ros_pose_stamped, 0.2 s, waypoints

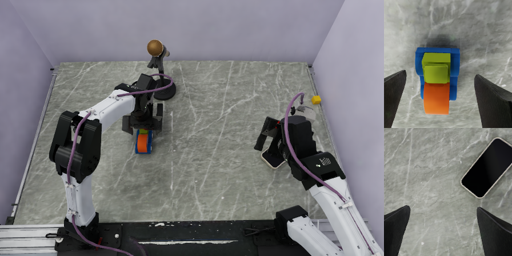R 231 -265 192, 75 -5 -66, -24 -95 -21, 87. L 366 152 45, 25 -1 -97, -3 -100 0, 87. Camera -174 7 968, 51 -3 -86, -3 -100 2
right_pose: {position: {x: 0.2306, y: -0.2649, z: 0.1920}, orientation: {x: -0.897, y: 0.154, z: -0.412, w: 0.045}}
right_gripper: {position: 0.0870}
left_pose: {position: {x: 0.3659, y: 0.1516, z: 0.0450}, orientation: {x: 0.992, y: -0.013, z: 0.128, w: 0.002}}
left_gripper: {position: 0.0870}

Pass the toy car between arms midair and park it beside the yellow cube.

right_pose: {position: {x: 0.2307, y: -0.2649, z: 0.1921}, orientation: {x: -0.897, y: 0.154, z: -0.412, w: 0.045}}
left_pose: {position: {x: 0.3640, y: 0.1547, z: 0.0256}, orientation: {x: 0.992, y: -0.011, z: 0.124, w: 0.002}}
